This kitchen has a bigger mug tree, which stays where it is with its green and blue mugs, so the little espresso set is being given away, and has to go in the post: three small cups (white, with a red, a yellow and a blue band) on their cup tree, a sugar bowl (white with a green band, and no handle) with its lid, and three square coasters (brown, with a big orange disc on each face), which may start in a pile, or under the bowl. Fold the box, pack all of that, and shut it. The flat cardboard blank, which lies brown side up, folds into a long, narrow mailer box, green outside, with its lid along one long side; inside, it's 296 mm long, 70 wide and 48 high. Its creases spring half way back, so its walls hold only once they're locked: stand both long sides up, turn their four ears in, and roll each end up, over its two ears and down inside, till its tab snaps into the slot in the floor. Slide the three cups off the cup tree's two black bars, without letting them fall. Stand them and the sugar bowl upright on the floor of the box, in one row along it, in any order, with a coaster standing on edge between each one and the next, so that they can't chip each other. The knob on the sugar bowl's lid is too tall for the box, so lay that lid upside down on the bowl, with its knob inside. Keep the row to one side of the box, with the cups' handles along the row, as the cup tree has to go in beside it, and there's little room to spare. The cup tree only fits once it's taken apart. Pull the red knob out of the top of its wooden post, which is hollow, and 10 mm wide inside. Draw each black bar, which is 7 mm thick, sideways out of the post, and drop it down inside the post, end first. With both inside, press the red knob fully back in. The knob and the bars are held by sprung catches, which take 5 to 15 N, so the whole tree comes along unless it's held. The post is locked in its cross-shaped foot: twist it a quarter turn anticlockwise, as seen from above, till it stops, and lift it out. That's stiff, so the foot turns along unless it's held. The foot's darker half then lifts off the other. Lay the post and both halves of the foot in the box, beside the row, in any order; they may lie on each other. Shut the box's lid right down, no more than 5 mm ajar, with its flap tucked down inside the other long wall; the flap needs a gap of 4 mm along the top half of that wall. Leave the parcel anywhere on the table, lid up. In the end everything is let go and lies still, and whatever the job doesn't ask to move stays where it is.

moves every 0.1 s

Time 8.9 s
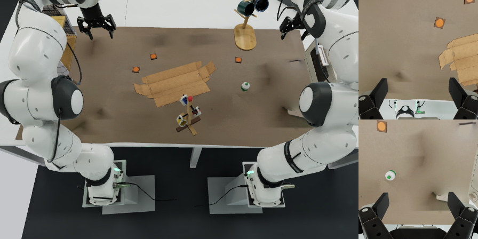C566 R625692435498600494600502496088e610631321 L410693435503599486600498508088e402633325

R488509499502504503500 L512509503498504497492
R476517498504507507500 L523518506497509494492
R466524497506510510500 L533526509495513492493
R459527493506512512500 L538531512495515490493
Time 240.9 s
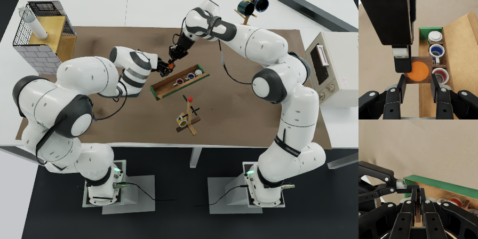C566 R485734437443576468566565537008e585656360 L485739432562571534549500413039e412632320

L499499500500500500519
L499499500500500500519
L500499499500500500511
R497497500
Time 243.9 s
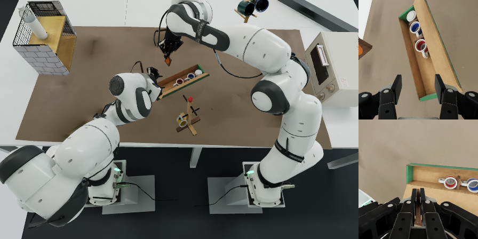C566 R482712426474595484581530549008e579648346 L477727402536576555517552416049e416640267

R508551496509504484492 L492495474511502516494
R508552496509504484492 L493495473510502516500
R507552497509503484492 L494495472510502516500
R506551498509503485492 L494495473510502516500
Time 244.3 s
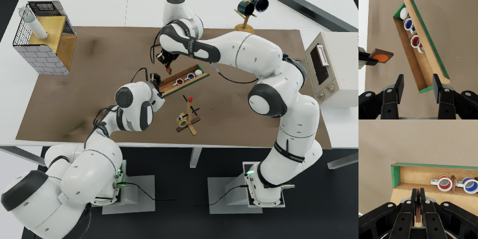C566 R483727424487599491585516551008e576648345 L477726394527575560504561421046e417649254

R506552500509503486492 L495495470510503518500
R505553501509503487492 L497496467511503520500e499566440
R506541502507503490492 L496495474509502516500e499558451
R506536504506503493492 L498495473510502518494
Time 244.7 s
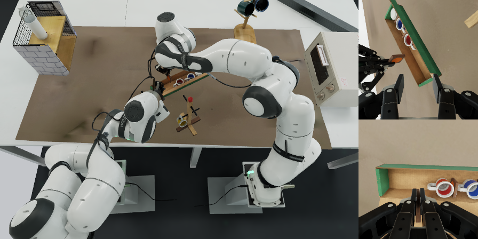C566 R482740422496600496586505551008e572650345 L478726385518575564488566426045e417662240

R506531505505503495492 L498494471511502521494
R507522506504503496492 L503495467511503524493
R507515506504503496492 L507494463511504525500
R506508506504503496492 L511493462510504525500
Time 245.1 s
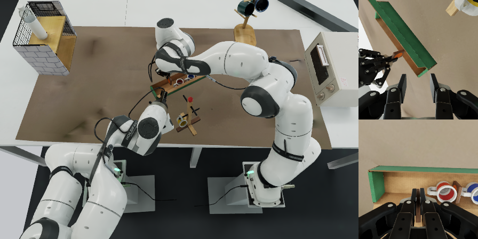C566 R482746422497600497586504551008e571651346 L479727375504572569468566432038e414677230

R506505505504503496492 L513492463510504525500
R505504505504503496492 L514492464509504525500
R505504505504503496492 L515492464508504525500
R504504503503502497492 L516493464506504526494
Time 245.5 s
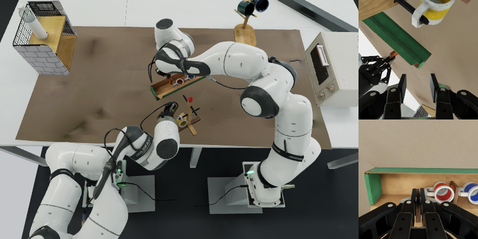C566 R483746423499600499587501550008e571652346 L482726364490567574447559439038e410688225

R503504502 L518494463505504526494e497507498
R502503501 L521495465504504526493e504499501
R501502501 L524497467503504526500
L528500472502504526500
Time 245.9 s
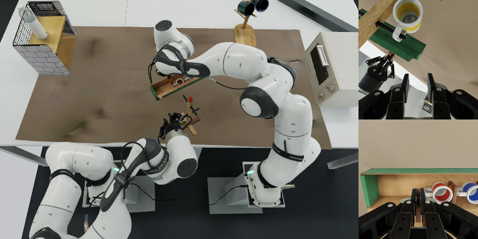C566 R484747423501600500587499549008e570652346 L485724353476558577431546444030e409691225

L533503477500504527500
L539505485498504528500
L544506492496503529500
L546506498494502528500e562474524
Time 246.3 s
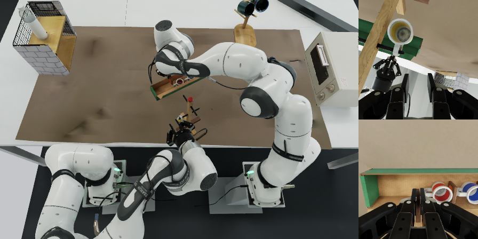C566 R484747423501600500587499549008e570652346 L491725348465550580421529447030e416692225

L546506500493502526500e560474527
L540505500493501520500
L532506503493502516500
L525506504494502513500
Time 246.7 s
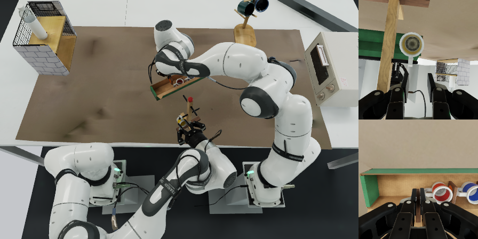C566 R484747423501600500587499549008e570652346 L501727349453542578417508445030e432689231

L518505503495502510500
L512505503496502507500
L508504503496502504500
L506504504497502503500
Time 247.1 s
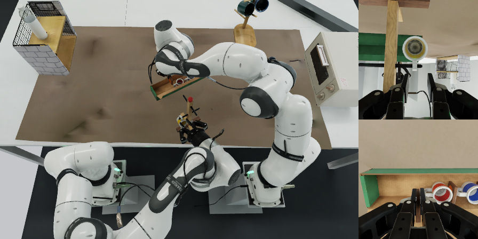C566 R484747423501600500587499549008e570652346 L503729351451541577417503445030e436689233

L505504505497502502500
L504505507497503502500
L503505508497503502500
L503505507497503502500
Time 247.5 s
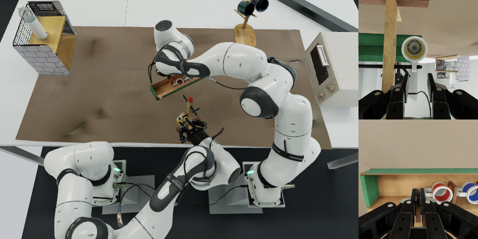C566 R484747423501600500587499549008e570652346 L502729352450541576417502444030e436689233

L505504506497503502500
L506504505497504501500
L507503504497504501500
L508503504497504501500
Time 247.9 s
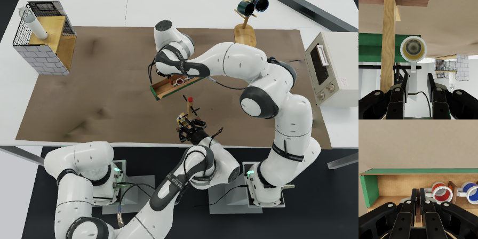C566 R484747423501600500587499549008e570652346 L501729352450541576417501444030e436688233

L508503504497504501500
L506503503498503501500
L504503502
L502502501
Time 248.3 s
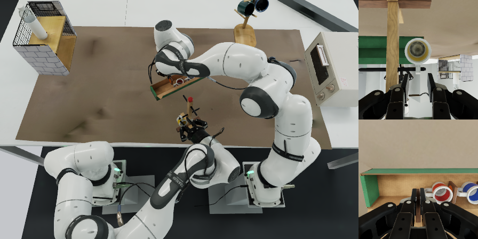C566 R484747423501600500587499549008e570652346 L503730353451542577415499447030e437686234

hold
hold
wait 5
R500507500
R500515500
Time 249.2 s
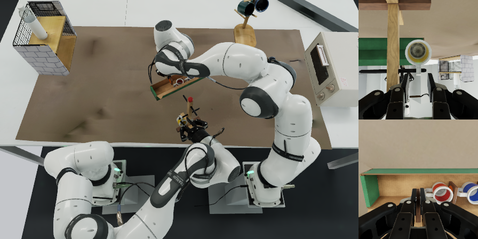C566 R484748423500600500587500549008e570652346 L503731353451543576415499447030e437685235

R500522500
R501527499
R502526499
R503522500
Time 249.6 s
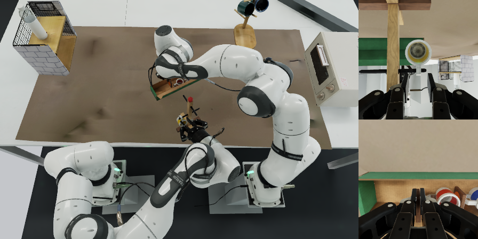C566 R483755423500600499587500550008e569654348 L503731353451543576415499447030e437685235

R504517501
R505513502
R506507501
R506503501
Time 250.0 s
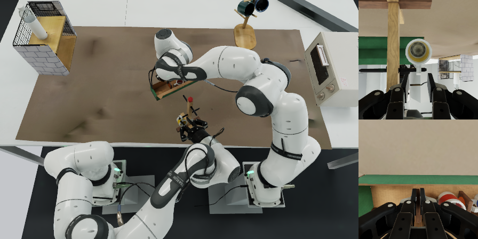C566 R482759423500600499587501550008e568655349 L503730353451542577415499447030e437686235

R506501501
R506500501
R506500501
R506500501
R506500501
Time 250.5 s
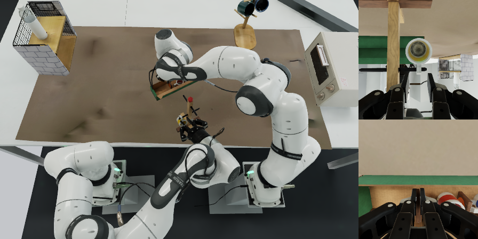C566 R483759424500600500587500550008e568655349 L503730353451541577415500447030e437686234

R505499500
R504500499
R504500497
R504500497
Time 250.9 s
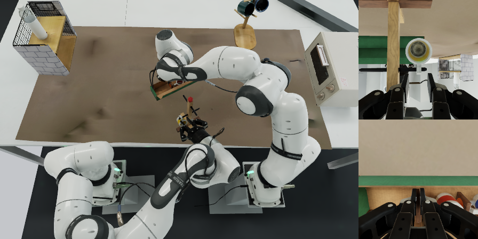C566 R484760424500600500587500550008e568655349 L503730353451541577415500447030e437686234

R505500496
R505499497
R505499497
R505499497
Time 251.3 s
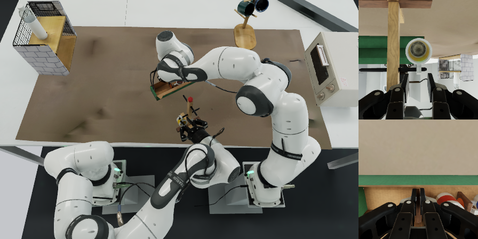C566 R484761424500600500587500549008e568655349 L503730353451541577415500447030e437686234

R505499496
R505499496
R506499496
R505498497
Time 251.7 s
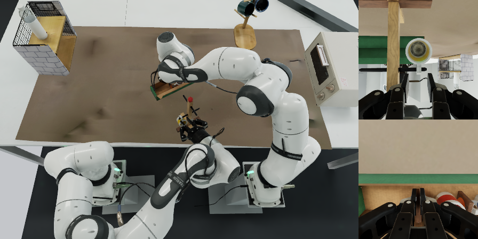C566 R485762423500600500587500549008e569655348 L503730353451541577415500447030e437686234

R504497498
R503496498
R503496498
R502496498
R502496498
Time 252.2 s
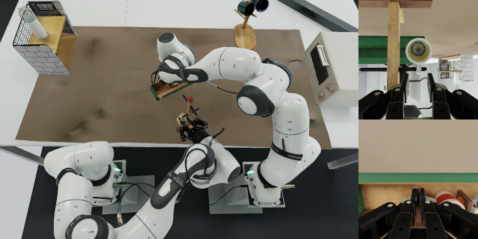C566 R486762423500600500587500549008e569654348 L503730353451541577415500447030e437686234

R502497499500501500514
R502498499500501500513
R501499499500500500513
R500500499500500500505
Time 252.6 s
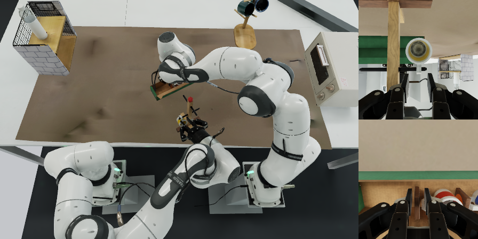C566 R486761422501600500587499549022e570654348 L503730353451541577415500447030e437686234

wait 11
R499496500
R499491500
R499486500
R499482500
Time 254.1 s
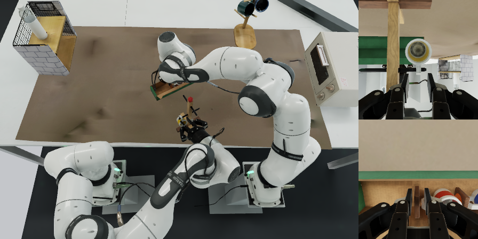C566 R486760423500600501587500549022e570653347 L503730353451542577415500447030e437686234

R500474500
R500468499
R504462494496504502500
R507459490494508505500
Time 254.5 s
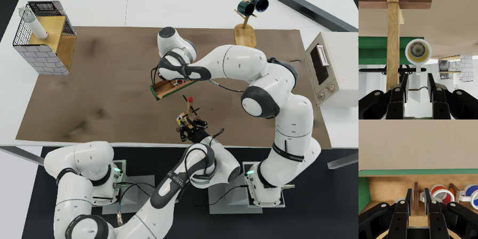C566 R486752423499600502588500547022e572650345 L503730353451542577415500447030e437686234

R512460484491514508500
R519463480489518510500
R523466475487520511506
R525468472486520512506
